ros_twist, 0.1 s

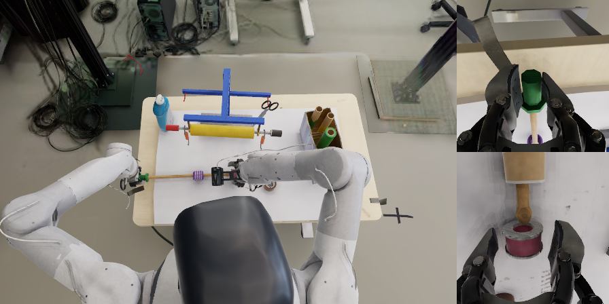R 423 -43 23, 25 31 -92, 96 2 27, 62. L 414 337 22, 9 1 -100, 100 3 9, 22. Camera 8 -3 1213, 40 -1 -92, -2 -100 1

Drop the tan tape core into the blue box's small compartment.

right_twist: {linear: {x: -0.003, y: 0.142, z: -0.010}, angular: {x: -0.02, y: 0.31, z: -0.01}}
right_gripper: {position: 0.062}
left_twist: {linear: {x: 0.000, y: 0.000, z: 0.000}, angular: {x: 0.00, y: 0.00, z: 0.00}}
left_gripper: {position: 0.000}
